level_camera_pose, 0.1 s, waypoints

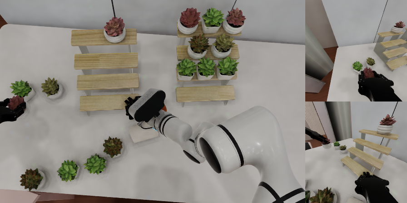R -60 794 282, -56 63 54, 70 0 72, 7. L -398 736 250, 17 71 68, 97 -1 -24, 43. Camera 850, 2 94 34, 100 -2 0
R485698320444563554570500572007 L401684312517571568597499476043

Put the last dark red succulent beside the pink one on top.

R486700319446565553570500571008 L419662327518571569597500475000
